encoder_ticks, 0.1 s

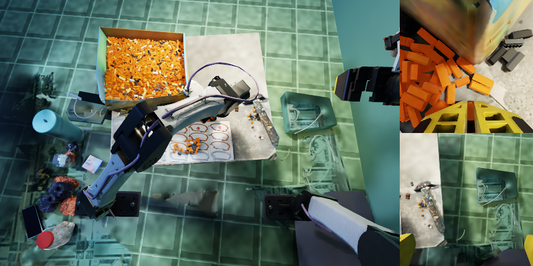R joints -12 77 98 -82 -6 -10, 278 -352 317, 49 -1 -87, -1 -100 0, 94. L joints -51 140 112 -67 -31 -101, 344 16 13, 34 39 -85, 75 -66 0, 5. Camera 60 -4 725, 25 2 -97, 2 -100 -1
1908,2922,3159,1114,1982,1931,94,1465,3646,3318,1282,1696,894,5

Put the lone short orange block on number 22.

1908,2922,3159,1114,1982,1931,94,1463,3609,3315,1241,1701,893,0
